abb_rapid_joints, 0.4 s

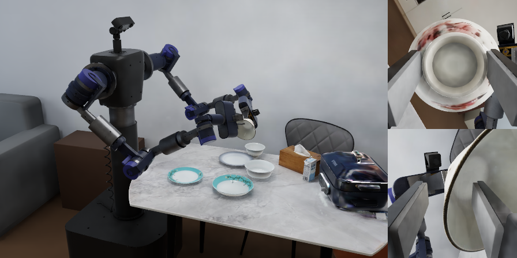R joints 139 -83 -68 -74 62 92 11, 642 -119 377, 30 92 -26, 28 -34 -90, 32. L joints 38 95 -81 -63 -72 55 -6, 664 -51 344, 23 -97 -7, -43 -17 89, 47. Camera 983 -1675 907, -32 88 -34, 94 34 0
T_ROB_R: MoveAbsJ [139.1,-82.9,-68.2,-74.2,61.7,91.6,10.8], vmax, fine, tool0;
T_ROB_R: g_MoveTo 32.4;
T_ROB_L: MoveAbsJ [37.5,95.4,-81.1,-62.9,-72.1,55.1,-6.2], vmax, fine, tool0;
T_ROB_L: g_MoveTo 46.9;

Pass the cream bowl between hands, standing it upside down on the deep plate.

T_ROB_R: MoveAbsJ [138.8,-82.1,-67.6,-75.2,62.4,92.8,11.3], vmax, fine, tool0;
T_ROB_R: g_MoveTo 32.0;
T_ROB_L: MoveAbsJ [37.5,95.4,-81.1,-62.9,-72.1,55.1,-6.1], vmax, fine, tool0;
T_ROB_L: g_MoveTo 2.3;
